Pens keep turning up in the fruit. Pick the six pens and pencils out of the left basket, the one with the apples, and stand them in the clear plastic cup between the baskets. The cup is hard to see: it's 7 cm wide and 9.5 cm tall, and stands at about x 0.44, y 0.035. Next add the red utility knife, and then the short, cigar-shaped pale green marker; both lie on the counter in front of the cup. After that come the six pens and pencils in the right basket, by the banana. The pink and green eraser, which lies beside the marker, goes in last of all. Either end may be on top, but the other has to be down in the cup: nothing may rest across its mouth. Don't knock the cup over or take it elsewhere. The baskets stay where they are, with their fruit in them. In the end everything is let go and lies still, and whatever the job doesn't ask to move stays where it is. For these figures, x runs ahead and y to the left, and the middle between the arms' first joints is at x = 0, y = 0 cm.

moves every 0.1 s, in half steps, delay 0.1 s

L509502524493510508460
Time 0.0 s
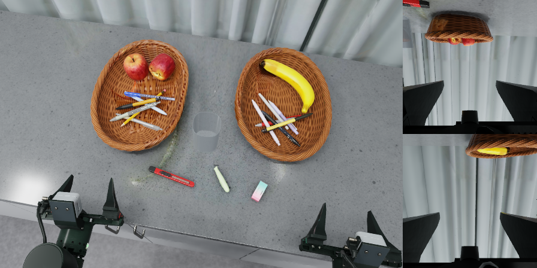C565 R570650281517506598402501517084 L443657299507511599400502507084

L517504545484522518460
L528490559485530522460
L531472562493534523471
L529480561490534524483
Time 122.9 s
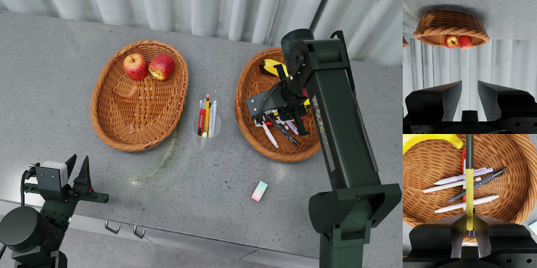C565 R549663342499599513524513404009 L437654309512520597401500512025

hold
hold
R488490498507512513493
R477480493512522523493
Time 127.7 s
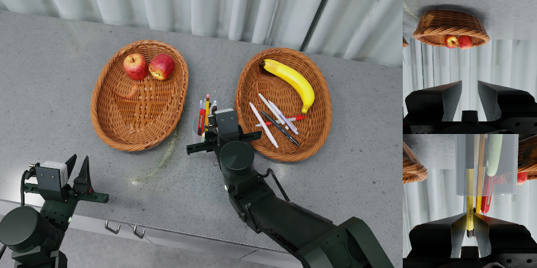C565 R508662339476524594403496476009 L437654309512520597401500512025

R503486503506504502493
R505484504506504502493
R505486504
R505486504
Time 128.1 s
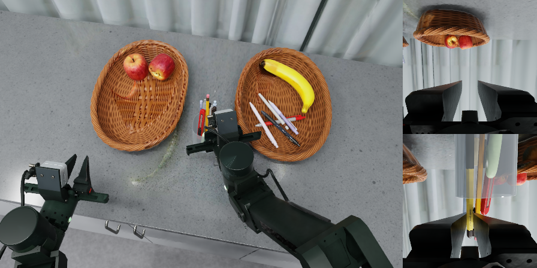C565 R507662339476524594403496476009 L437654309512520597401500512025

R503488503
R501492503
R502494501
R500496500
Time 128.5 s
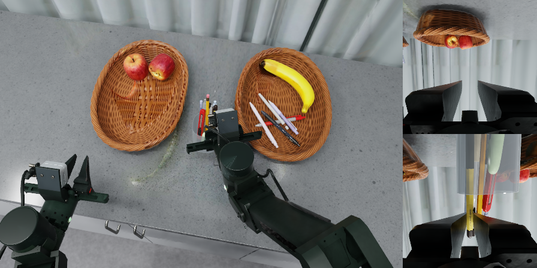C565 R508661339477522595403496477009 L437654309512520597401500512025

hold
hold
hold
R500500500500500500523
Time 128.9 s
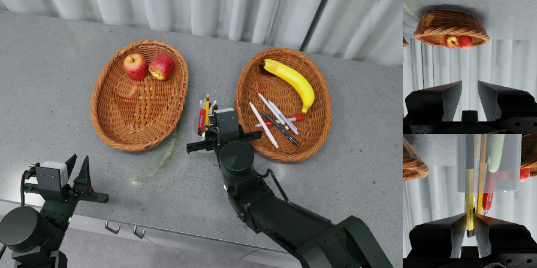C565 R508661339477522595403496478009 L437654309512520597401500512025

R500500500500500500523
R500500500500500500517
hold
hold
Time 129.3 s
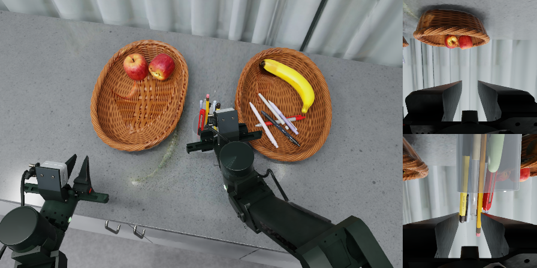C565 R508661339477522595403496478030 L437654309512520597401500512025

hold
hold
R510480469494498498500
R521460440491496495500
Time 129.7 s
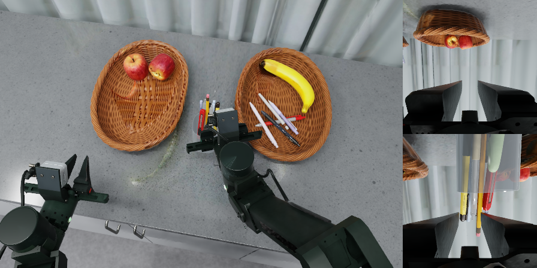C565 R508660338477522595403496478030 L437654309512520597401500512025

R535470463480492491500
R542500499466488487500
R546526527457486482500
R539532535457484482500
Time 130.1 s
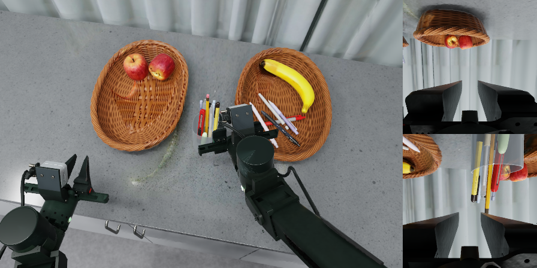C565 R515653335475534591403498475030 L437654309512520597401500512025

R534534538457484484500
R537538537457484484500
R537536535457484484500
R539534535457482484500
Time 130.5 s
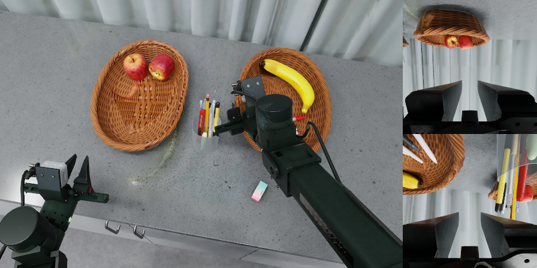C565 R523656344473557578405499468030 L437654309512520597401500512025

R538538533457482484500
R537540530457484484500
R534550525457484484500
R531556522456484486500
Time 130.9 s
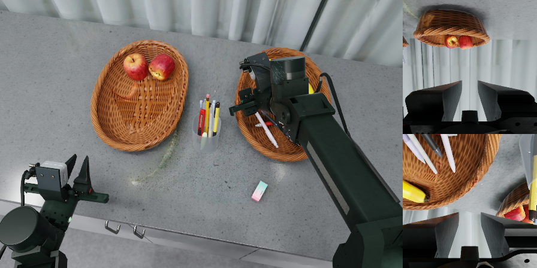C565 R530659354474576560408499460030 L437654309512520597401500512025

R526566512458484487500
R518566502461486490500
R511552493469488492500
R506544489477490495500
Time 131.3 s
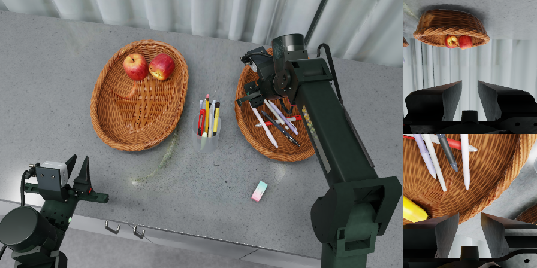C565 R535669359477589540411498454030 L437654309512520597401500512025

R501538490482492497500
R500536492486496498500
R500532492488496498500
R500528494490496499500
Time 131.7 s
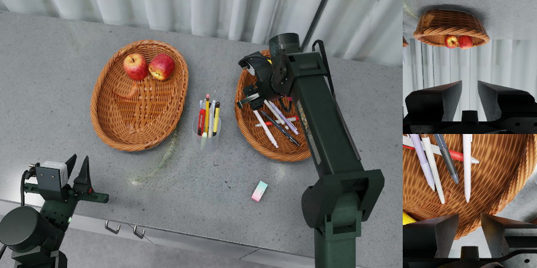C565 R535674358478592531413496451030 L437654309512520597401500512025

R502528494490496499500
R502528494490498499500
R502528492490498499500
R502522492492498500500
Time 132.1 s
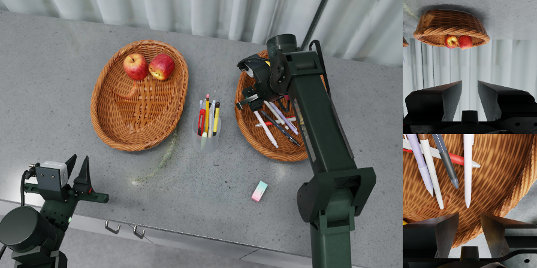C565 R535677359478594528413495450030 L437654309512520597401500512025

R502516494494498500500
R502512494
R502510494
R502512494
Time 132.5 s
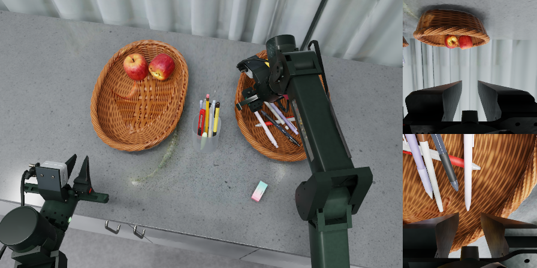C565 R535678358479594527414494450030 L437654309512520597401500512025

R502510494
R501508496
R499506497
hold
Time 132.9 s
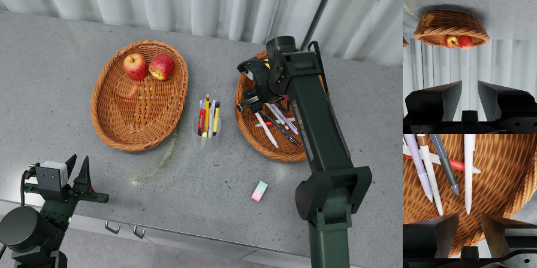C565 R536679358479594525414494450030 L437654309512520597401500512025

hold
hold
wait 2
R500506500
R500512500
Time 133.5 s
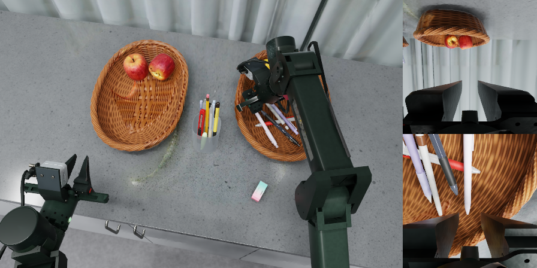C565 R535679358478594525414493450030 L437654309512520597401500512025

R500514500498500499500
R499510504
R499512502
R500516500
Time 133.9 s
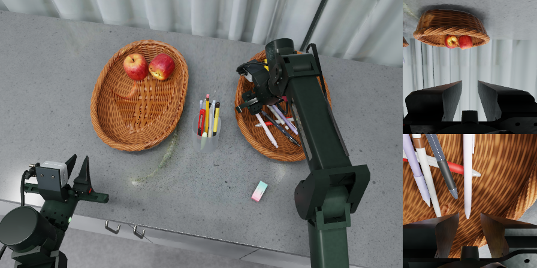C565 R535682358478595524414493450030 L437654309512520597401500512025

R499514502
R498508506
R499506504
R501500504
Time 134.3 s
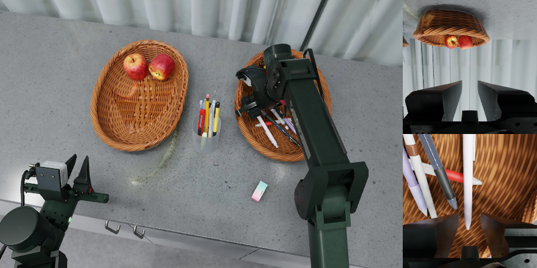C565 R535686357479595522414492450030 L437654309512520597401500512025

R499494504
R499490504
R499490504
R499492504
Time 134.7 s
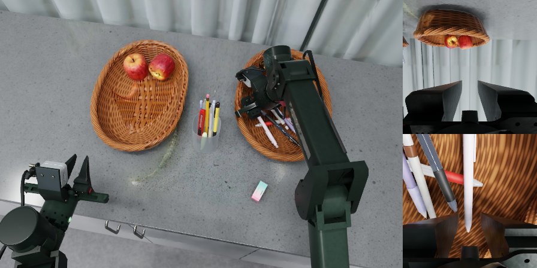C565 R535687357478595523414492450030 L437654309512520597401500512025

R499492504
R499492502
R499494502
hold
hold
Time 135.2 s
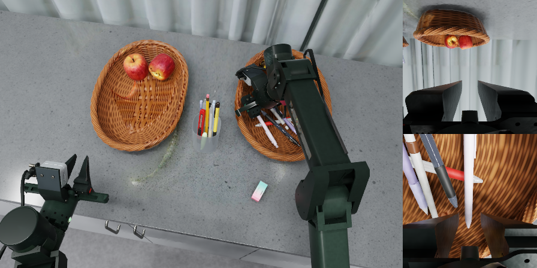C565 R535686358478595524414493450030 L437654309512520597401500512025

hold
R500502500501500498471
R500502500500500500471
R502500501500500500484
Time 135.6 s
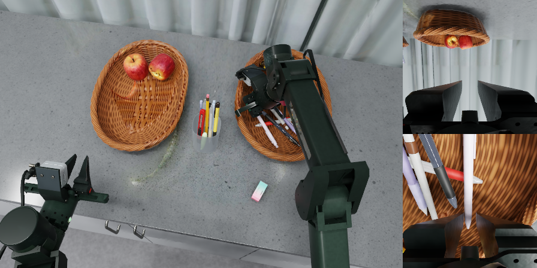C565 R535686358478595524414493450013 L437654309512520597401500512025

R502498501500500500493
R502498501500500500493
R501502498498500499493
R501474498500500500493
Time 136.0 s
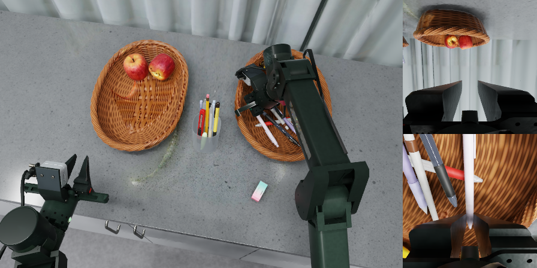C565 R535685358478595524414493450009 L437654309512520597401500512025

R503450499
R501434498511504504493
R502434494518506508493
R501422504528508511493
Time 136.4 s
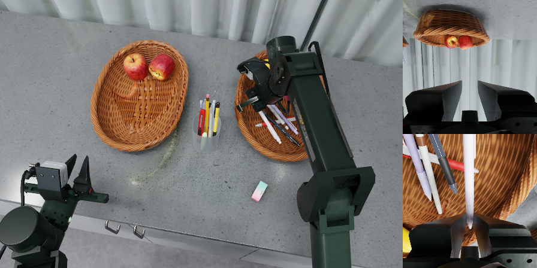C565 R535677357478594527414494450009 L437654309512520597401500512025

R498412514534508513493
R496446511520506509493
R497478510509502505493
hold
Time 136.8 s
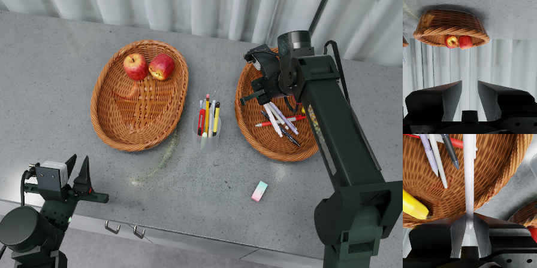C565 R535664358475587542412497453009 L437654309512520597401500512025

hold
hold
hold
hold
hold
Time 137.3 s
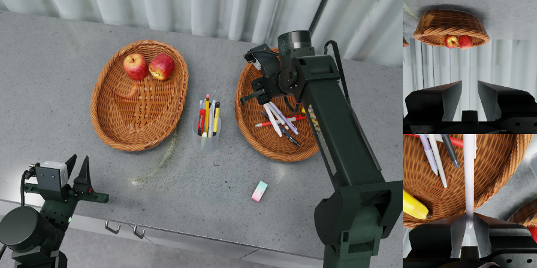C565 R535664358474587542412497453009 L437654309512520597401500512025

hold
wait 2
R487482489515504507493
R476464476528508511493
R466440475541510515493
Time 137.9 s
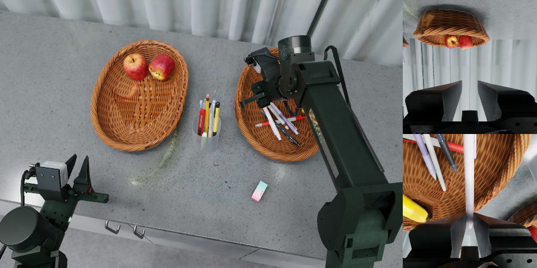C565 R535664354473584546411496455009 L437654309512520597401500512025

R462428482548510515493
R464436480546512514493
R469440480543512516493
R471436478543514516493
